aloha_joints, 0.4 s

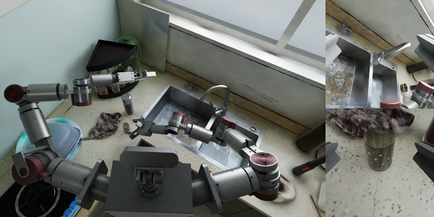R joints -40 93 32 -71 35 42 8, 384 178 69, 32 76 -57, 92 -39 0, 82. L joints -33 47 14 -111 -70 30 -105, 501 43 422, 50 -76 -41, -32 -60 73, 82. Camera -192 -30 1200, 54 0 -84, 4 -100 2
[-0.571, 0.817, 0.250, -1.932, -1.221, 0.527, -1.828, 0.99, -0.693, 1.622, 0.553, -1.231, 0.613, 0.735, 0.142, 0.99]

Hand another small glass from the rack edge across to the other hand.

[-0.571, 0.817, 0.250, -1.932, -1.221, 0.527, -1.828, 1.00, -0.609, 1.575, 0.403, -1.283, 0.400, 0.758, -0.066, 1.00]
